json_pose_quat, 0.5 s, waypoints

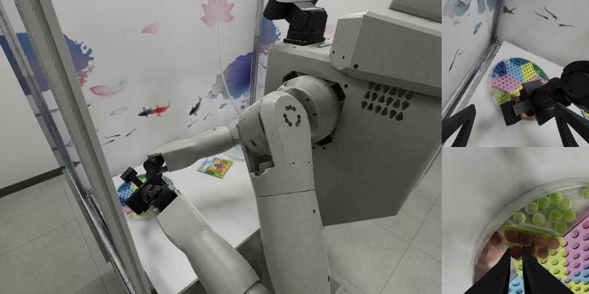R 480 329 38, 3 14 -99, 77 63 12, 13. L 386 403 230, 89 4 -46, 21 -92 34, 89. Camera -262 582 830, 63 -54 -56, -65 -76 0
{"right": {"position": [0.480, 0.329, 0.038], "rotation": [0.016, -0.426, -0.902, -0.072], "gripper": 0.013}, "left": {"position": [0.386, 0.403, 0.230], "rotation": [0.090, 0.835, 0.183, 0.511], "gripper": 0.089}}

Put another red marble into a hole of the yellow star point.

{"right": {"rotation": [0.018, -0.429, -0.901, -0.068], "gripper": 0.028}, "left": {"position": [0.386, 0.405, 0.231], "rotation": [0.087, 0.835, 0.182, 0.513], "gripper": 0.090}}
